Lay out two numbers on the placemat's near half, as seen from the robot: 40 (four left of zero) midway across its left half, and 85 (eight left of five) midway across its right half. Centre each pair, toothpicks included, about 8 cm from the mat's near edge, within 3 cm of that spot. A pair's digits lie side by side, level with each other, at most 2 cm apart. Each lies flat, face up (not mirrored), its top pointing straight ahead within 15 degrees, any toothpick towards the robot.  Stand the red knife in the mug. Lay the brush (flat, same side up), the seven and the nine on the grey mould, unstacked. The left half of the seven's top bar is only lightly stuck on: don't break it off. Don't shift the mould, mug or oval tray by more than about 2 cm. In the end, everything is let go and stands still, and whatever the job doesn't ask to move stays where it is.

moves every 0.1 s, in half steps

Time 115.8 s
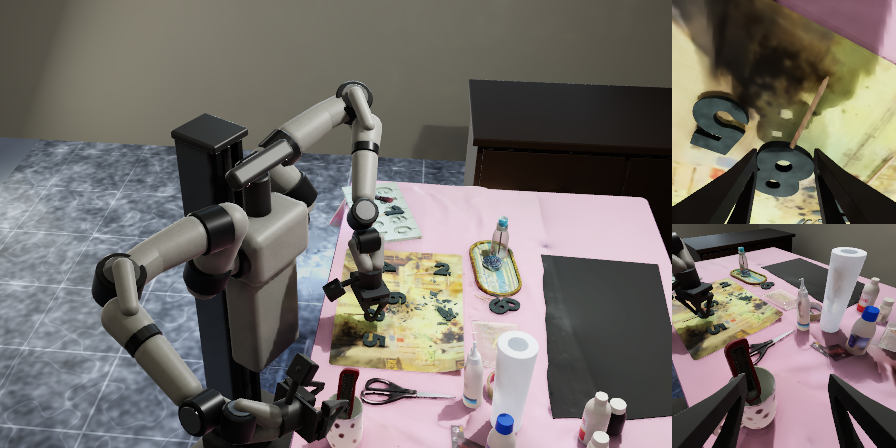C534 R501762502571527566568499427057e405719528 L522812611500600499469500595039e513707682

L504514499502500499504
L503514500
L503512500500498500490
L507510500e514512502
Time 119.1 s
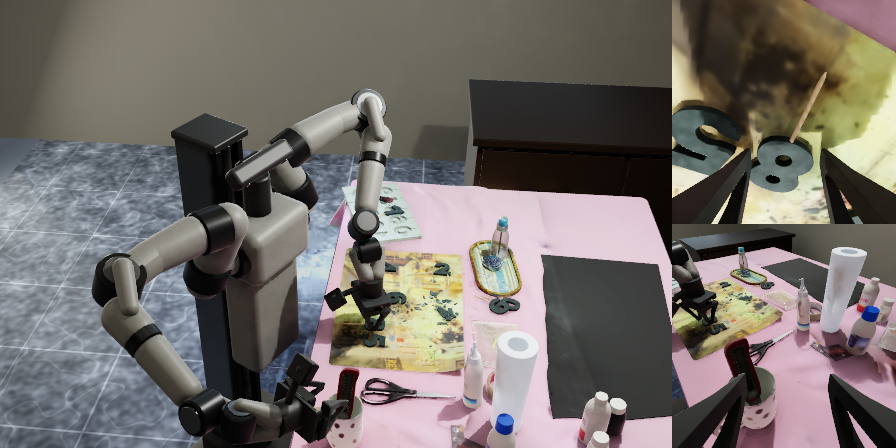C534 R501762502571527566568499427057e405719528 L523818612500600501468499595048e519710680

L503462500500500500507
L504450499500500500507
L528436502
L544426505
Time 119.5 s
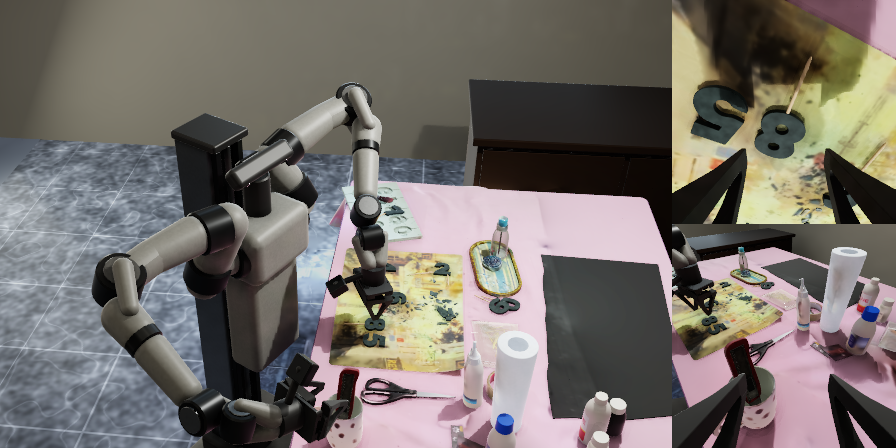C534 R501762502571527566568499427057e405719528 L524807612499600502469498595054e511709686

L541452505
L520482503
hold
hold
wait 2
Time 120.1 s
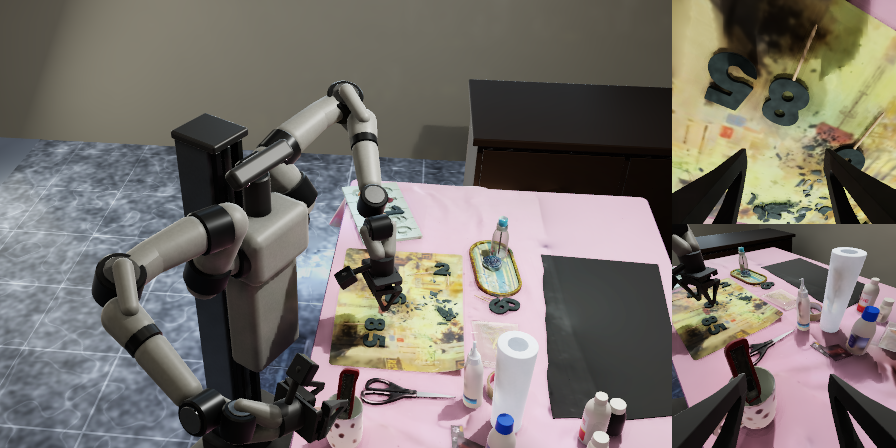C534 R501762502571527566568499427057e405719528 L528803613500600501468499595054e507710689

hold
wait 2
L510500500e500502500
L536500501500502497500e509500496
L573500501501502492500e521500488
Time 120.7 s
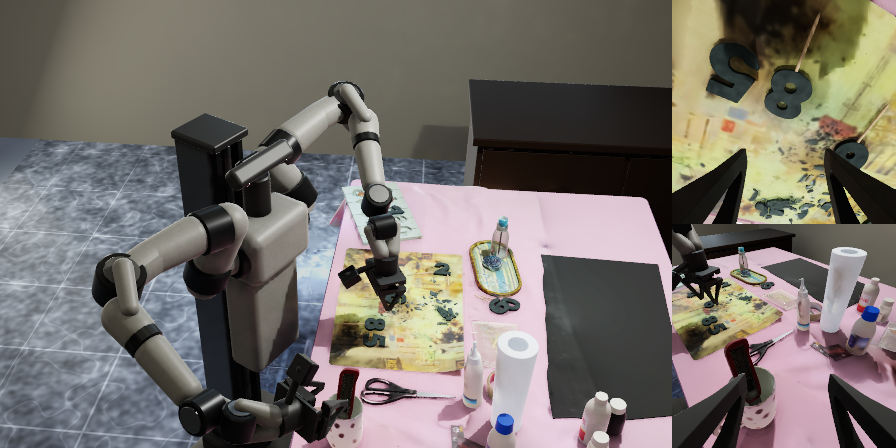C534 R501762502571527566568499427057e405719528 L533802613501600501469499595054e509710688

L605500505505502489500e535500480
L625502505505504489500e547502473
L641506511506504488500e554508468
L648510516509502489500e560514466
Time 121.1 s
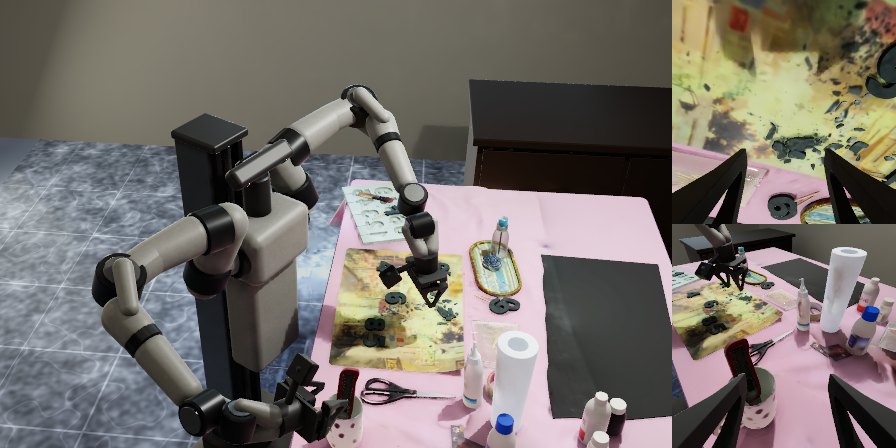C534 R501762502571527566568499427057e405719528 L560801614510599504470499596054e517711684

L647512522510502490500e561520465
L637520529511502495500e560526466
L627526536510500497500e556532469
L613530539510498497500e553534471
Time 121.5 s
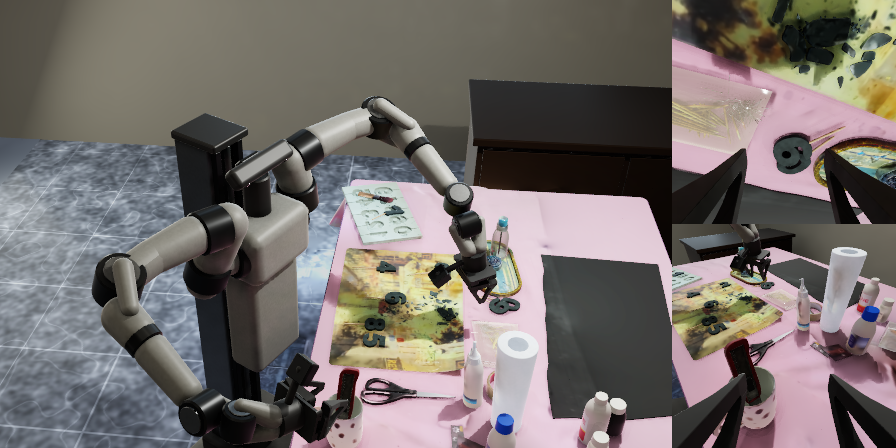C534 R501762502571527566568499427057e405719528 L589803620516598510470495595054e528715678

L592534542510498500500e544534475
L570534538508498501500e536532479
L550528531506498501500e527526486
L527520517e517518490
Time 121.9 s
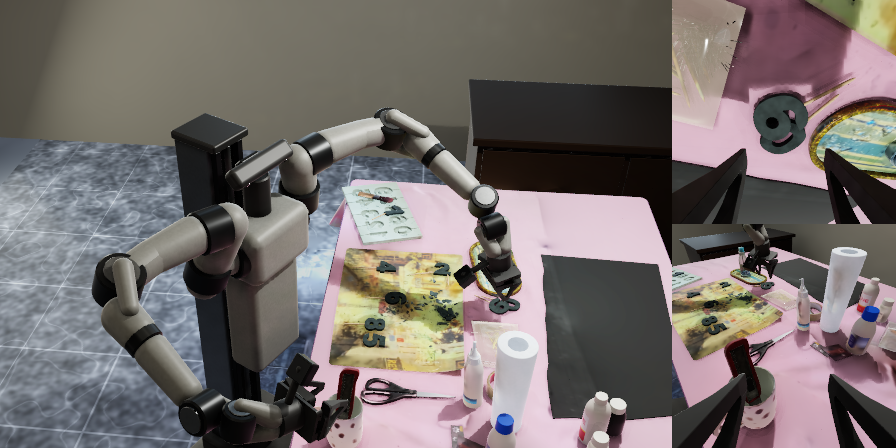C534 R501762502571527566568499427057e405719528 L603807628516598515468491594054e534720674

L511512505e508508494
L502506496
L501502494
L502502496
L502502496
L502502496
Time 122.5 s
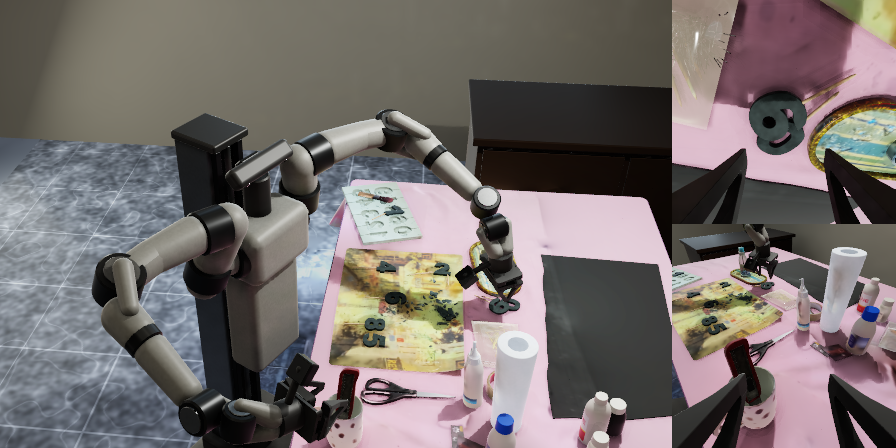C534 R501762502571527566568499427057e405719528 L603808628516598515469490594054e535721674

L502502496
hold
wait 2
L500508500501502502509
L499516498501504502509
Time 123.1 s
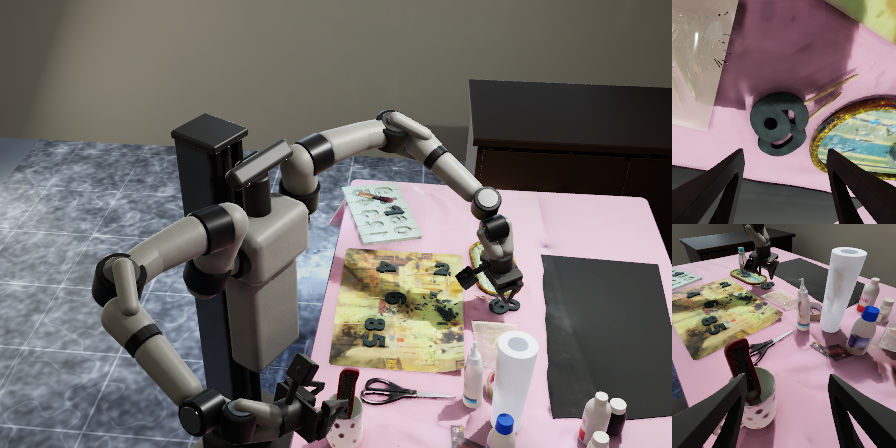C534 R501762502571527566568499427057e405719528 L604809628516598515470490595060e535721673

L498520497500506500505
L498512497
L497512500
L497514500501502502500
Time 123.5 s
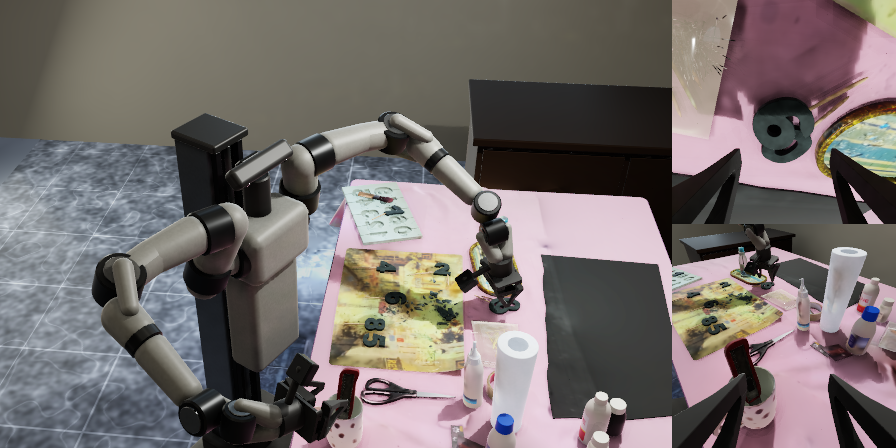C534 R501762502571527566568499427057e405719528 L604811627516598515472490596062e536722673

L496518501501504502500
L496516501
L497512502
L498512501
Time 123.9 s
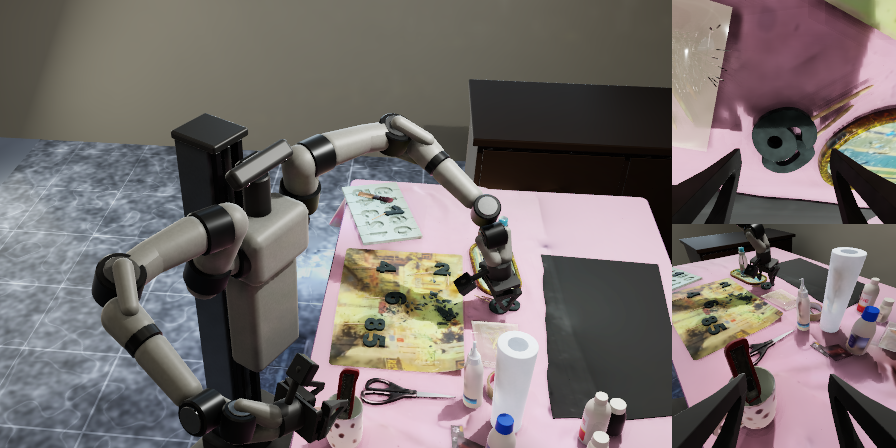C534 R501762502571527566568499427057e405719528 L603814627516598515474490596062e537723672

L500512500500502500500
L500514503
L500512503
L500512503
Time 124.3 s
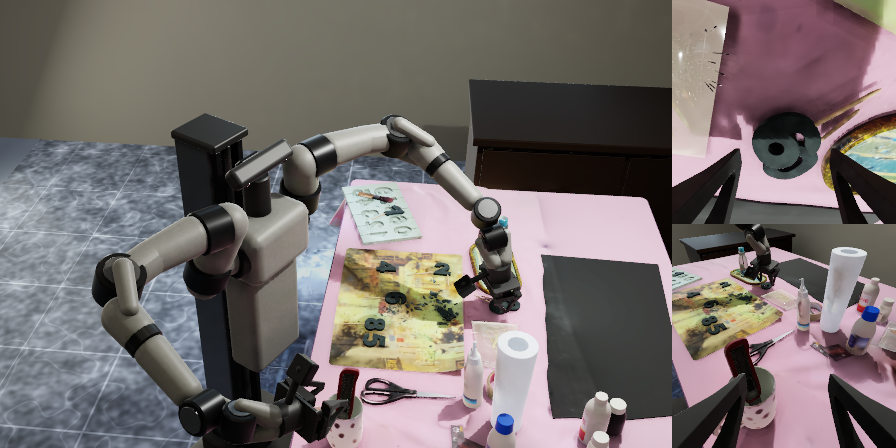C534 R501762502571527566568499427057e405719528 L604816627516598514475490596062e537724672

L500510503
L500510503
L501512504
L501512504
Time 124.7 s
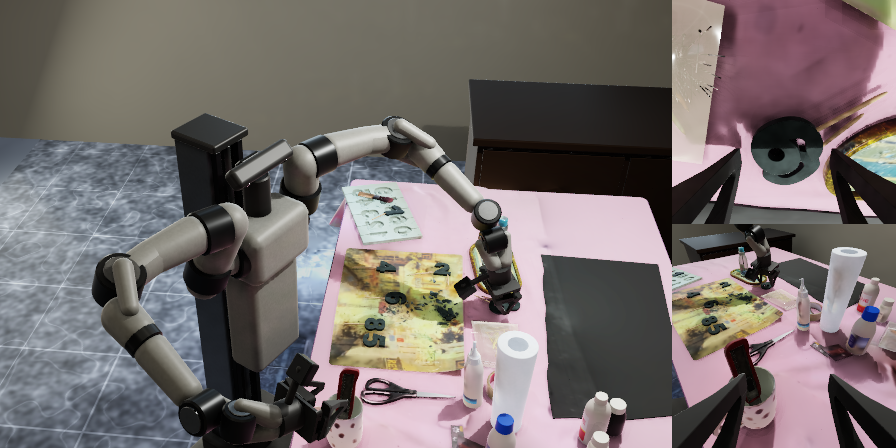C534 R501762502571527566568499427057e405719528 L604817627516598514475490596062e538725672

L501514504
L500510503
L500506503
hold
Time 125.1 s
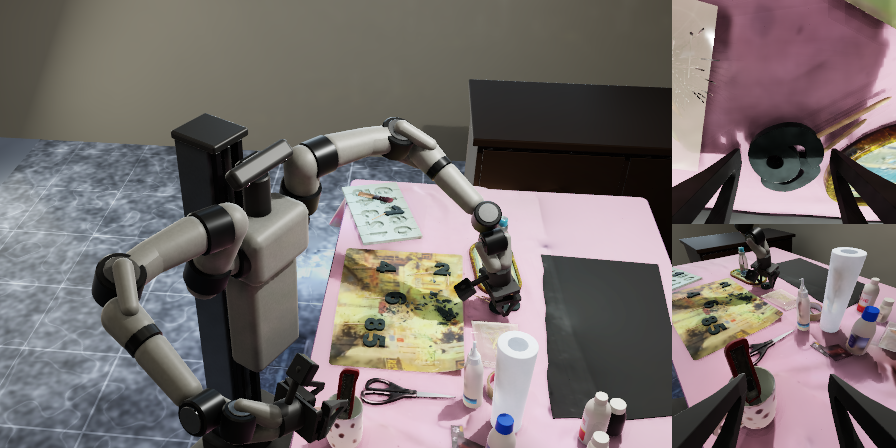C534 R501762502571527566568499427057e405719528 L604819627516598514475490596062e538725672

hold
hold
L498502501502498499480
L498502501502500499480
L498500501500500500490
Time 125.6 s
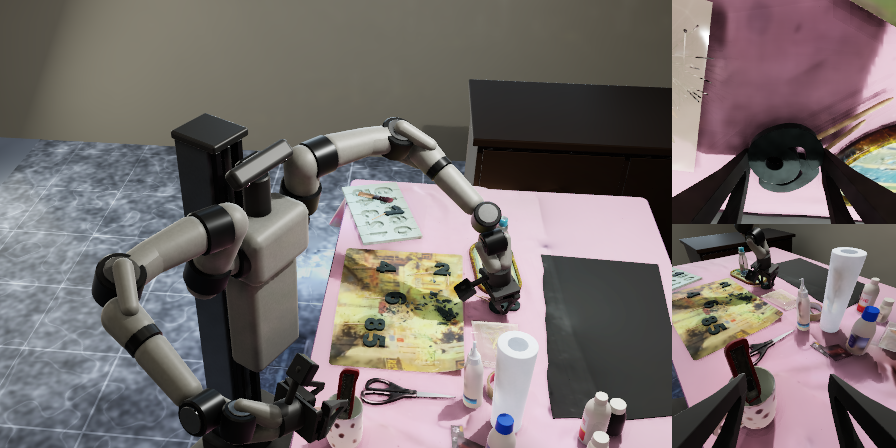C534 R501762502571527566568499427057e405719528 L604819628516598515474490596049e538725672

L499498498500500500494
L499500498500500500494
L500500500500500500494
L497490500500500500504
L499478498
L496462505
L495448511
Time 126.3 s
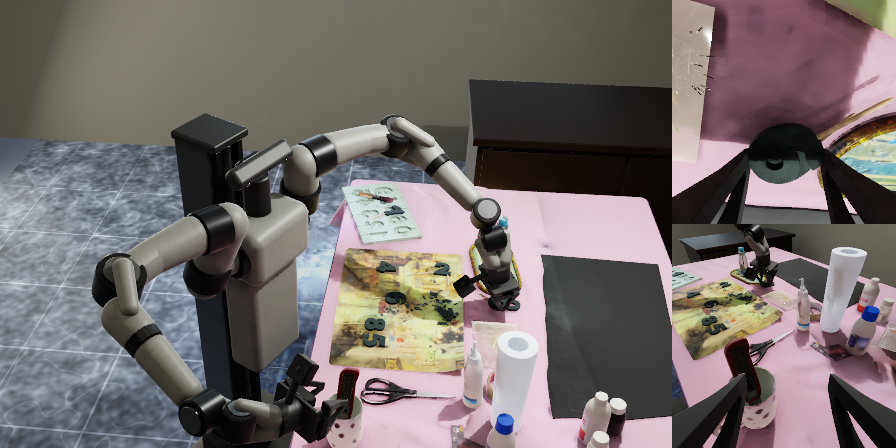C534 R501762502571527566568499427057e405719528 L603815629516597515474489596049e536723673

L486436528
L475434543
L483456535
L499480516
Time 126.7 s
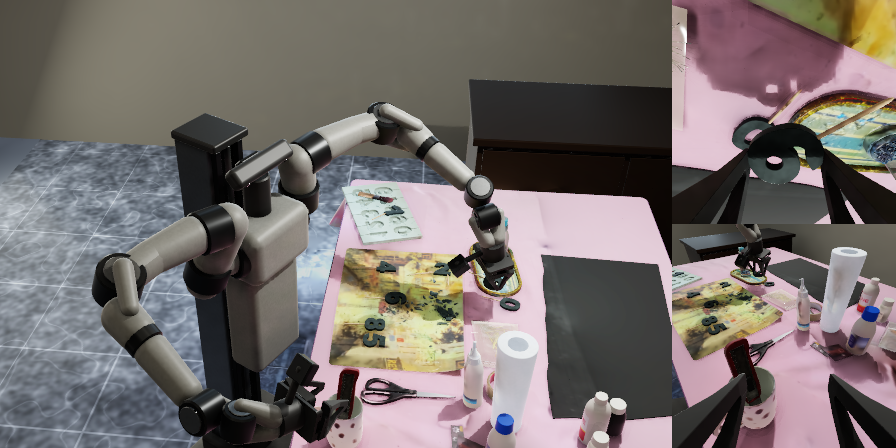C534 R501762502570527566568499427057e405719528 L600805635517597515474490596049e530718679

hold
hold
hold
L498498514e496498505
L497496557500498500500e478494521
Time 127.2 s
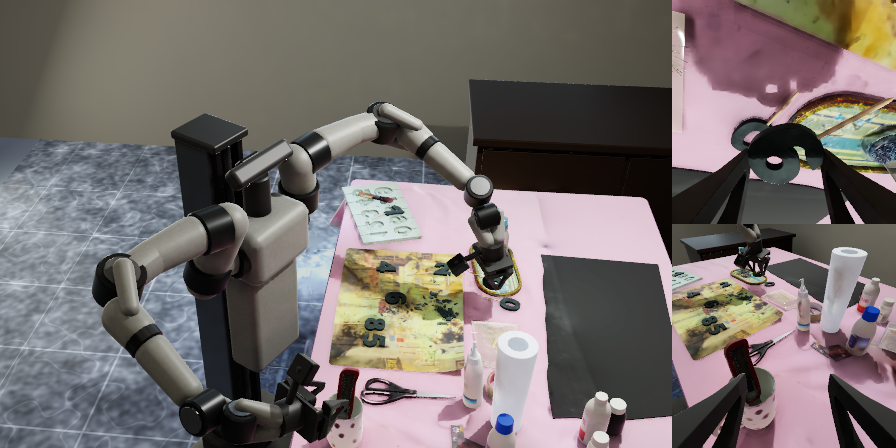C534 R501762502570527566568499427057e406719528 L599806636516598515475489596049e528718680

L492494619502492499500e454488543
L481488675502486499500e429484562
L456488708498482501500e407484570
L424494719495478504500e390488570
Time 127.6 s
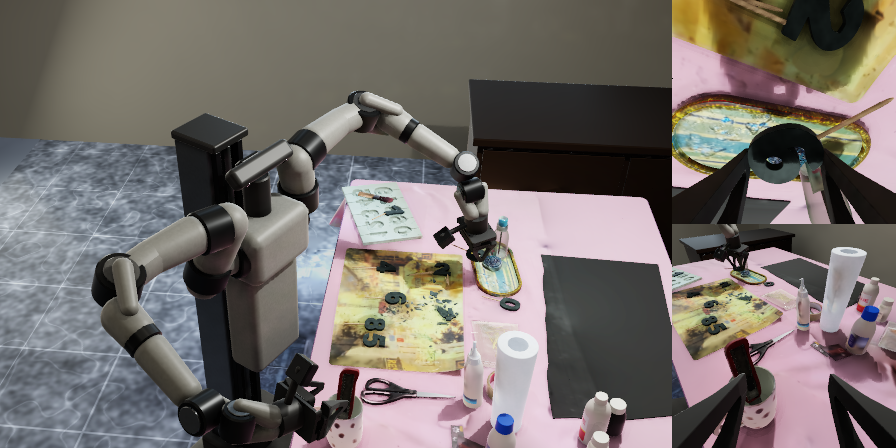C534 R501762502571527566568499427057e405719528 L592805669513598516468489594049e515716690

L391502711490476507500e381496564
L361514686487476512500e379504551
L348524651483476515500e386512541
L374510609482478506500e396516531
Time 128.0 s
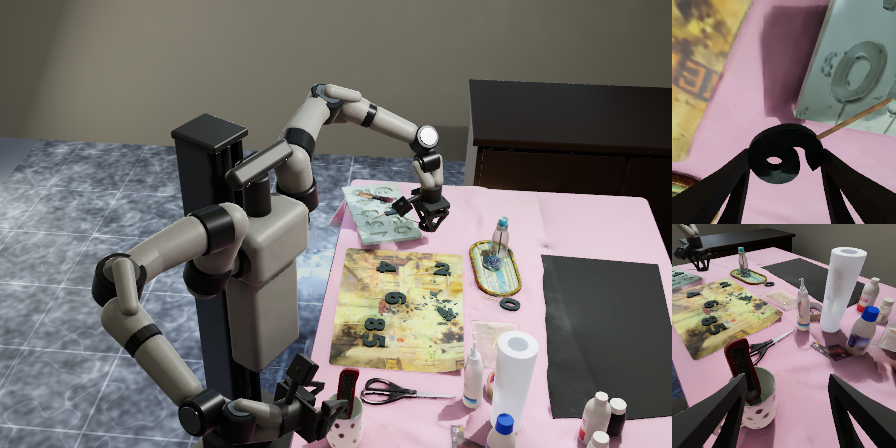C534 R501762502571527566568499427057e405719528 L563809703501600508455493589049e493716700

L397512570484484505500e420516519
L431512540488488504500e451512511
L477500516494494499500e481506504
L502496503
